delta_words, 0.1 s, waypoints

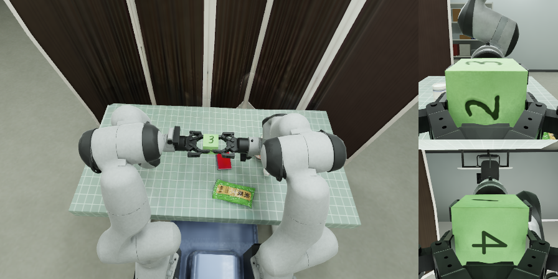R 52 940 594, -100 -2 3, -3 0 -100, 65. L 16 944 595, 100 -1 -3, -3 0 -100, 66. Camera 1135, 2 83 55, 100 -2 0

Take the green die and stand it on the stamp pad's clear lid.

R right 1 down 3 near 2 tipright 1 close 40 L right 2 up 1 near 1 tipaway 0 open 19
